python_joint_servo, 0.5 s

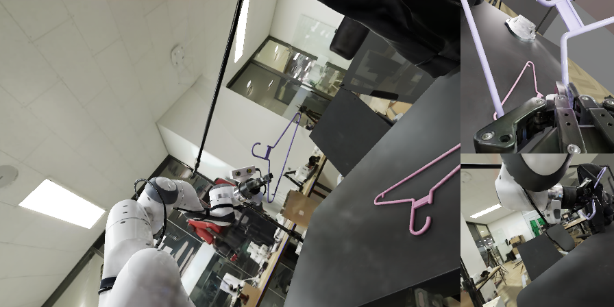R joints 29 44 5 -76 -54 69 -79, 591 111 329, -9 -94 -32, -85 -10 51, 7. Camera -53 -562 327, 68 71 19, 48 -23 -85
arm.servo_j([0.514, 0.767, 0.082, -1.323, -0.951, 1.197, -1.380])
arm.gripper.move(0.007)

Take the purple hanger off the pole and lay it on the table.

arm.servo_j([0.529, 0.832, 0.110, -1.282, -0.809, 1.230, -1.111])
arm.gripper.move(0.000)
